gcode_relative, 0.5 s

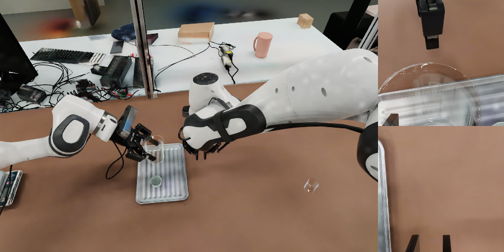R 513 -148 72, 0 -1 -100, -10 -100 1, 27. L 550 17 96, -22 -75 -62, -96 29 -1, 64. Camera 0 0 810, 67 -13 -73, -20 -98 0

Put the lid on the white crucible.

T1 G91 G1 X19.5 Y-66.6 Z-0.4
T2 G91 G1 X-0.2 Y-20.7 Z-39.7 A0.1 B0.1 C-2.9 S24.1
